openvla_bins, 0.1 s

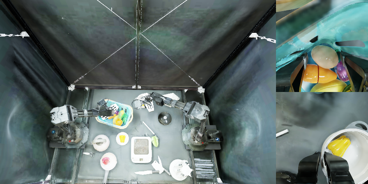R 63 121 1244, -22 42 88, -30 -89 35, 4. L -234 167 1262, -18 8 98, 76 -62 19, 60. Camera 1242, 3 -44 -90

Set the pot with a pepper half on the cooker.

132 144 120 127 126 124 0 128 128 128 128 128 128 229
